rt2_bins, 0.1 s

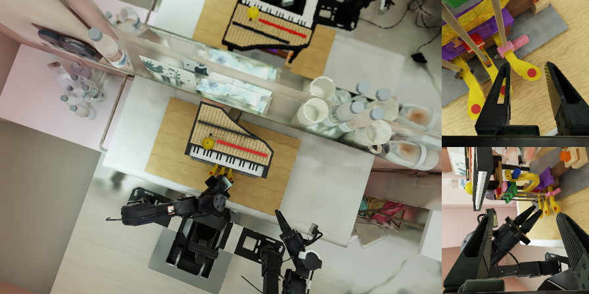R 234 -215 303, 69 67 -28, -5 -35 -94, 60. L 277 -5 176, 65 -37 -67, -48 -88 2, 32. Camera 329 46 1296, 6 2 -100, 36 -93 0

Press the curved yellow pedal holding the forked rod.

0 128 128 128 128 128 128 104 127 134 136 123 122 124 104
